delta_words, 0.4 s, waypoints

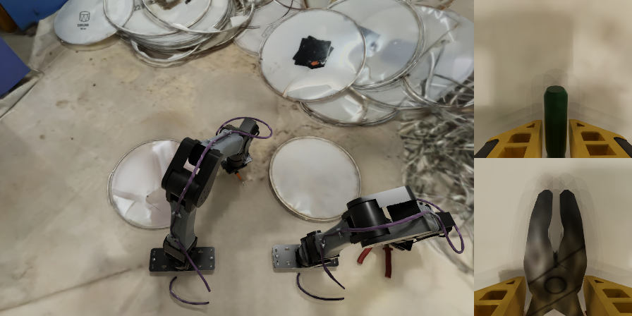R 490 953 207, 4 100 9, 89 0 -47, 38. L -1 949 453, -6 99 11, 87 -1 49, 15. Camera 966, 1 89 46, 100 -1 0

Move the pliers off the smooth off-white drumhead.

R right 4 down 1 away 2 tipaway 2 tipright 2 close 4 L right 1 down 5 near 3 tipaway 0 close 4
